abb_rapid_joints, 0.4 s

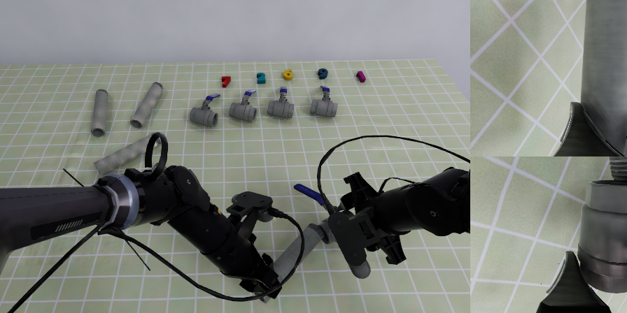R joints 24 87 -38 3 24 -91, 269 -159 58, 38 16 -91, 83 39 41, 43. L joints -38 99 -50 -55 51 44, 166 -1 62, -29 -56 -77, -58 -54 61, 32. Camera 32 38 551, 62 0 -78, -2 -100 -2
T_ROB_R: MoveAbsJ [24.4,87.5,-37.9,2.7,24.0,-91.4], vmax, fine, tool0;
T_ROB_R: g_MoveTo 42.7;
T_ROB_L: MoveAbsJ [-38.1,98.8,-50.2,-55.0,50.7,44.1], vmax, fine, tool0;
T_ROB_L: g_MoveTo 32.1;

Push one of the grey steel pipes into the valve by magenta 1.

T_ROB_R: MoveAbsJ [24.2,87.5,-37.9,2.8,24.1,-91.7], vmax, fine, tool0;
T_ROB_R: g_MoveTo 30.5;
T_ROB_L: MoveAbsJ [-40.5,100.1,-52.4,-54.7,50.1,41.1], vmax, fine, tool0;
T_ROB_L: g_MoveTo 20.9;
